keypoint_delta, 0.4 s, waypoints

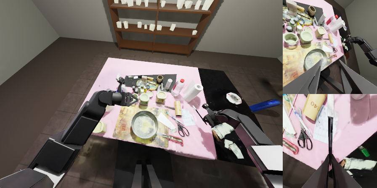R 477 650 146, -9 99 9, 89 4 45, 6. L -42 423 205, 74 62 23, 66 -65 -38, 44. Base. Camera 776, 0 87 50, 100 0 0

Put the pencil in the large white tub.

R384472493455481547439481548 L504512503495508501500501497 B500500500
